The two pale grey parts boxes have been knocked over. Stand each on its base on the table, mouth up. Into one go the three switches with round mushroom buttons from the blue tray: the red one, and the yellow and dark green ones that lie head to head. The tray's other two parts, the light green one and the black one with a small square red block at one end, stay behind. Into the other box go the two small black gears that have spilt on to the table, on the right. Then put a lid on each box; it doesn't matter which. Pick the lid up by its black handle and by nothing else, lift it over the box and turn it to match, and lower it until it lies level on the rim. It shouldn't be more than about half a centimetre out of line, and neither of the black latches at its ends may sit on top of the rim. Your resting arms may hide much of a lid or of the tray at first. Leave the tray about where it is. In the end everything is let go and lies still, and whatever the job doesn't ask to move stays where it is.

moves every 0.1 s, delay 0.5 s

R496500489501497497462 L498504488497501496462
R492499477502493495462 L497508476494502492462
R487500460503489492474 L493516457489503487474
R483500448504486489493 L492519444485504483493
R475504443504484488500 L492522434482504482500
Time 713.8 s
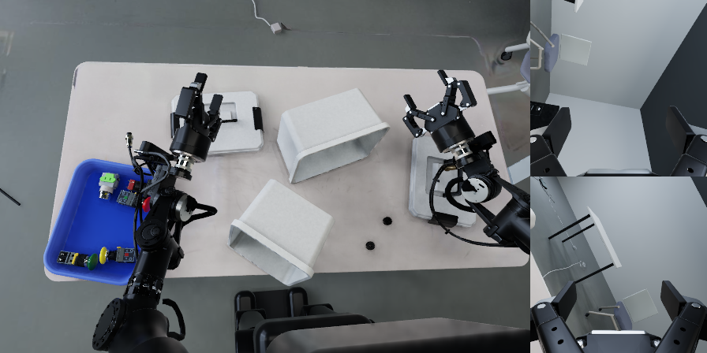C571 R600661365466499594545412515087e644630253 L484659355524487596472404494088e459644233

R471507443505483487500e516495474 L492522431481504481500
R463513451505484488500e507504481 L493521430481504481500
R461517460504486490500 L493521430480504482500
R457518469504487491500 L495520429479504482500
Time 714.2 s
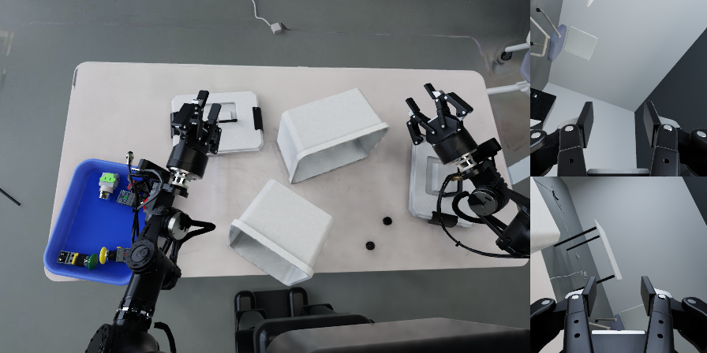C571 R595660353454498589535408516050e649628249 L483662342526494596457410506051e456644223

R458517475504489492500 L497520429478503482500
R462513487503491495500e487516503 L501519432479503482500
R467509496503493497500e485517505 L504518436479503483500
R480505506501498499500 L511517443480502485500
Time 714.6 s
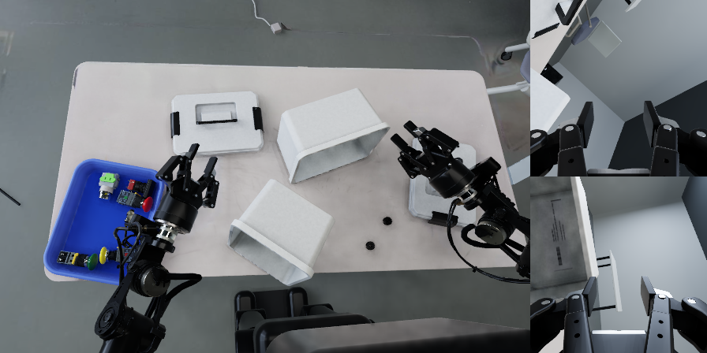C571 R581665329432502574511401513050e654627241 L482671311533512594431436533051e449634198

R487502510 L518516449482502486500
R494499508 L522513466486502488500
R498499503 L522512480489501491500
L516507497494500495500
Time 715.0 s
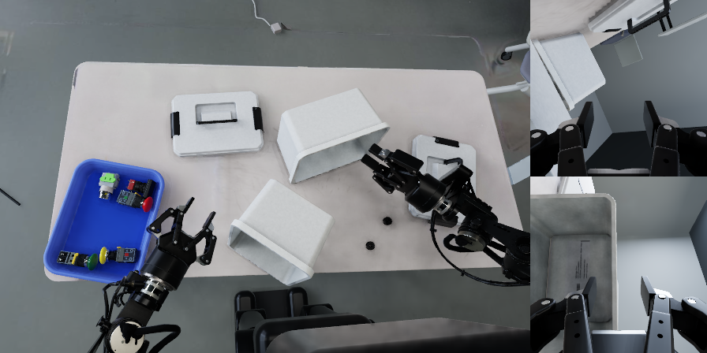C571 R566671322423505564500400508050e651631243 L483677284543527586419470550051e444620185

Re497506495 L511503507
Re497506495 L506499508
L503499503
hold
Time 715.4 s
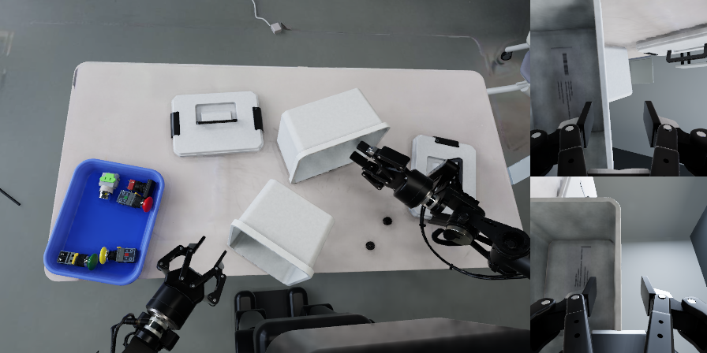C571 R563672325423506564499400509050e648633244 L490682269549536579417493555051e442613182

hold
hold
hold
hold
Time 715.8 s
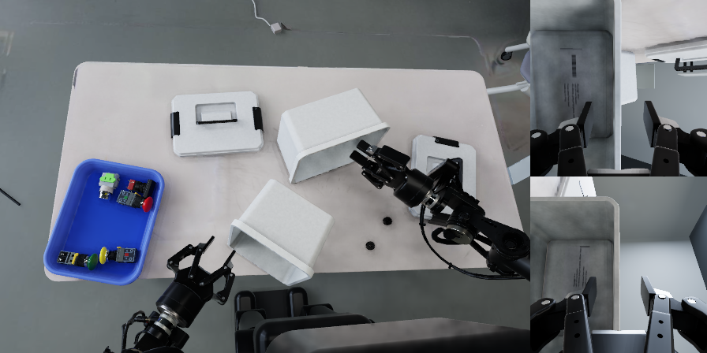C571 R562671325423505564500400509050e648634244 L494683271550537578416498555051e443615182

hold
hold
R495500506 L504501506
R490500512 L509503511
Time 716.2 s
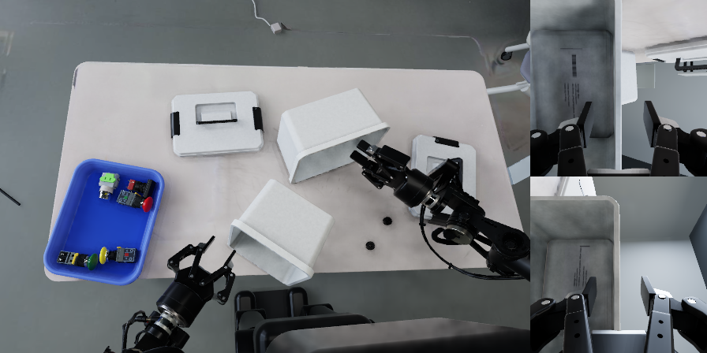C571 R563671325423505564500400508050e648635243 L494683271550537578416498555051e443615182

R486498518 L513503517
R484499521 L514503520
R487499517 L511502517
R490498512 L507502511
